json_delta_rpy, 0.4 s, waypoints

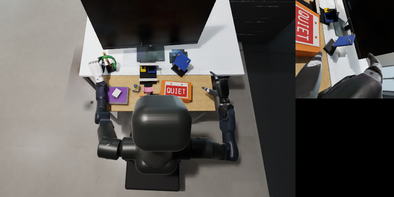R 392 -327 247, 73 58 -38, 57 -20 79, 93, tips 18 66 175, 19 174 184, 0 92 117, -19 97 119, -36 103 117. L 601 347 180, 96 -26 -4, 12 32 94, 7, tips -2 102 160, -1 132 172, 10 97 113, 24 100 112, 41 104 109. Camera -16 19 1138, 31 1 -95, 0 -100 -1

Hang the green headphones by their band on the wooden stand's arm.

{"right": {"position": {"x": 0.0, "y": -0.2, "z": 0.0}, "rotation": {"roll": -0.1, "pitch": 0.0, "yaw": 0.0}, "grip": 0.93, "thumb": {"thumb_x": 0.0, "thumb_y": -0.4, "thumb_z": 0.0}, "index": {"index_x": 0.1, "index_y": 0.8, "index_z": -0.3}}, "left": {"position": {"x": -0.3, "y": -0.3, "z": 0.1}, "rotation": {"roll": -0.1, "pitch": 0.0, "yaw": -0.4}, "grip": 0.43, "thumb": {"thumb_x": -1.7, "thumb_y": -9.2, "thumb_z": 3.7}, "index": {"index_x": -1.1, "index_y": 12.8, "index_z": 3.8}}}
